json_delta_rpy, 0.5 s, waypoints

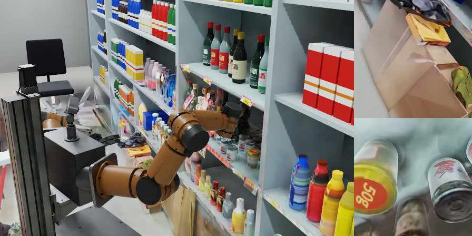R 711 -473 113, 32 -27 -91, -94 1 -33, 73, tips -96 -70 153, -118 -144 157, -95 -163 153, -37 -90 42, -19 -109 34. L 548 515 -279, 80 1 -60, 60 -1 80, 151, tips -95 46 167, -183 208 115, -160 232 111, -37 91 43, -19 109 35. Base. Head -30 19. Camera -810 -1672 893, 63 69 -34, 74 -67 0

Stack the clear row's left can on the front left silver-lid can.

{"right": {"position": {"x": 38.2, "y": -14.2, "z": -3.3}, "rotation": {"roll": -3.4, "pitch": -3.7, "yaw": -1.7}, "grip": 0.48, "thumb": {"thumb_x": 1.1, "thumb_y": -0.1, "thumb_z": -0.2}, "index": {"index_x": -0.3, "index_y": -0.3, "index_z": 0.0}, "middle": {"middle_x": 0.2, "middle_y": 0.3, "middle_z": 0.0}, "ring": {"ring_x": -0.2, "ring_y": -0.2, "ring_z": -0.3}, "little": {"little_x": -0.1, "little_y": 0.0, "little_z": -0.1}}, "left": {"thumb": {"thumb_x": 0.3, "thumb_y": 0.0, "thumb_z": 0.0}, "index": {"index_x": 0.2, "index_y": -0.1, "index_z": 0.2}, "middle": {"middle_x": 0.1, "middle_y": 0.0, "middle_z": 0.1}, "ring": {"ring_x": -0.1, "ring_y": 0.0, "ring_z": -0.1}, "little": {"little_x": 0.0, "little_y": 0.0, "little_z": 0.1}}, "base": {"forward": 0.2, "left": -0.4, "turn_left": 0.1}, "head": {"pan": 0.1, "tilt": 0.0}}
